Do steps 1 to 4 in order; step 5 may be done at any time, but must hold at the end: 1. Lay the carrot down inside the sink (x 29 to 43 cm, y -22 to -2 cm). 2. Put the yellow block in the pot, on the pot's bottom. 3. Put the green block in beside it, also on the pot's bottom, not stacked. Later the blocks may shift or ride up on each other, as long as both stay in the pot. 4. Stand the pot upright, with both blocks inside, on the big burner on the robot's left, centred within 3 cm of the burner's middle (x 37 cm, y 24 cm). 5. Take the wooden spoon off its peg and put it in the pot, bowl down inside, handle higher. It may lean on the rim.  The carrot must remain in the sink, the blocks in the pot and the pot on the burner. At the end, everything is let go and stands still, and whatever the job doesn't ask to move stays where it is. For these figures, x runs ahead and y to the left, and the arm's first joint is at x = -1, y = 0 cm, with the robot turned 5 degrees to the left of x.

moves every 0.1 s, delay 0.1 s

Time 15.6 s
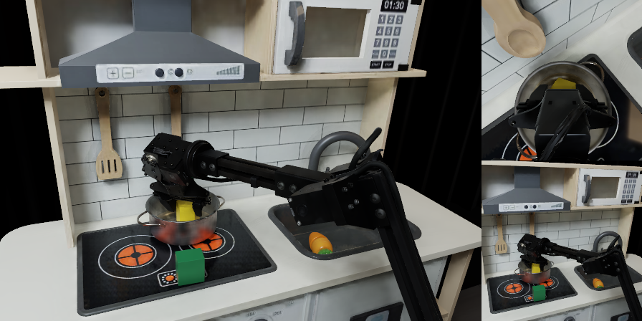C522 R482581391513582555403500523043

hold
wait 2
R501486501501501501500
R501472500501500502500
R499457493499497502504
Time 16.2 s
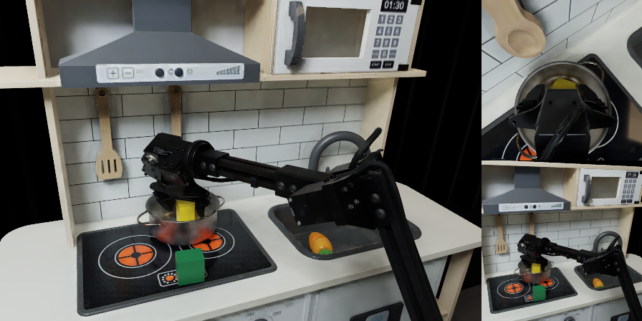C522 R482580391513582555403500523047

R498451487498494500500
R501460468494485502500
R505476449489476502500
R509491439489474501500
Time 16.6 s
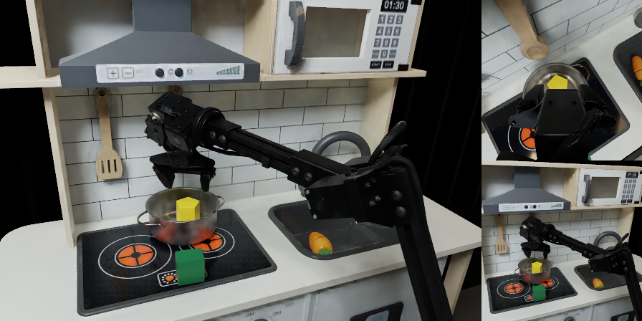C522 R484567383508587549401504510051

R508501436490474502500
R508508446491478502500
R507511457494483503500
R504511473497490502500
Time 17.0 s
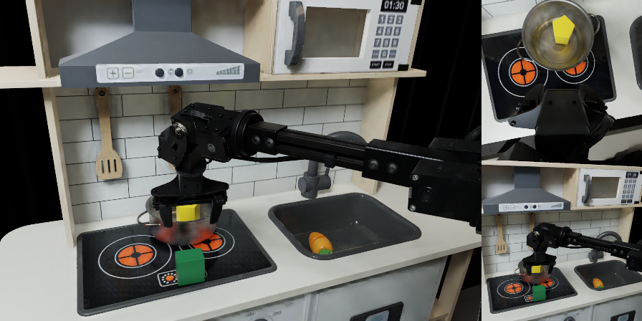C522 R487571361494594535403502477051

R501509484499494502500
R500504492499496501500
R500499495
R499497498
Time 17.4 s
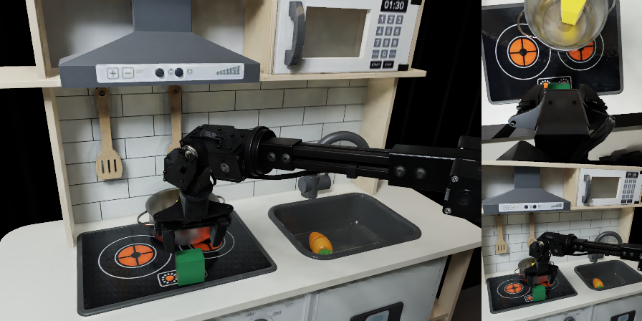C522 R488575356491594532405501470051

R499497498
R499497498
R499497498
R500497498
R499498498
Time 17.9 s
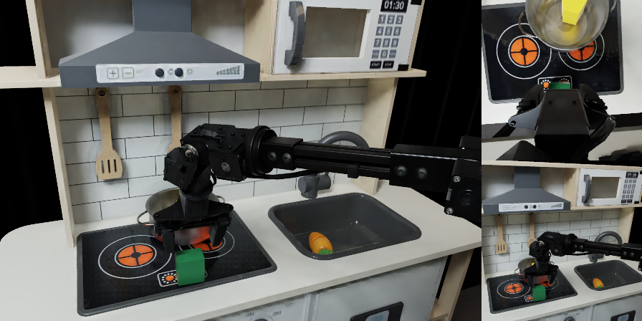C522 R488574356490594532405501469051

hold
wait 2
R500509501501501500500
R500518501501502499500
R500521501
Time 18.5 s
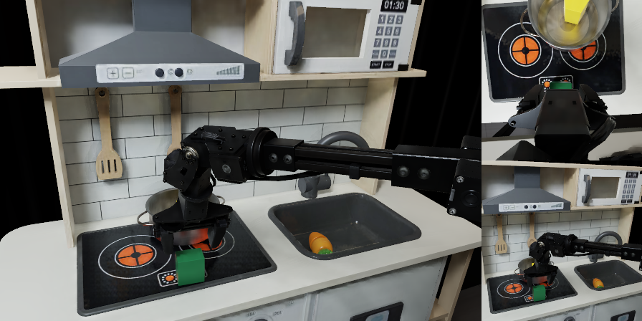C522 R488576355489594532405500469051

R499522499500502499500
R500518500
R500515501
R500511501500501499460
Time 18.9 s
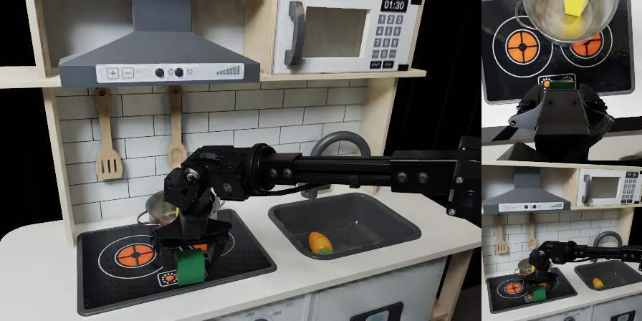C522 R488581354488594532405498470051

R501507502500501499460
R500505502500501499465
R500505501500501499466
R501505501500501499466
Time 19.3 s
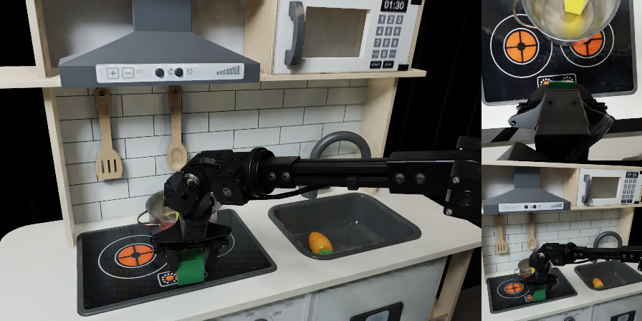C522 R488582354488594532405498470036

R500505502500501499466
R501505502
R501504501
R500503500
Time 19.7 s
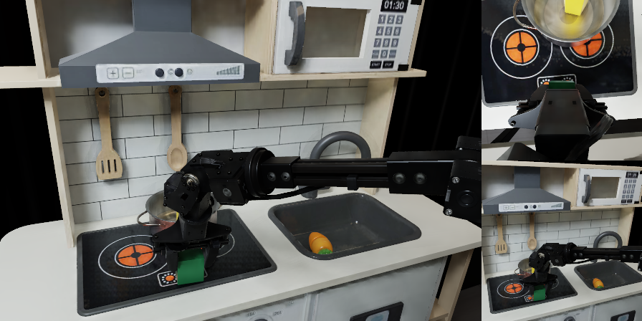C522 R487582355488594533404498471036

R500503500
hold
R500503500
hold
R500489500
R500477499499499501490
R501461502500500501490
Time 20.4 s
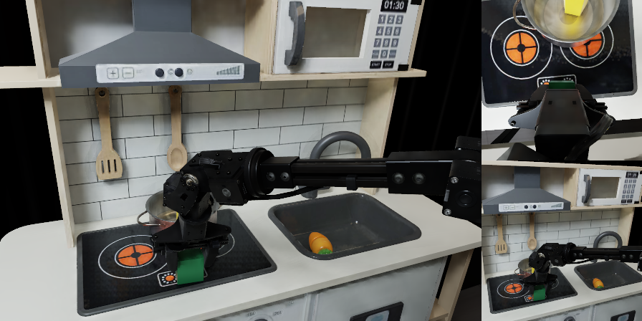C522 R488581355489594532404499471036

R502444506502502503490
R496449520504507505490
R491460532506512506490
R490476544506518505490
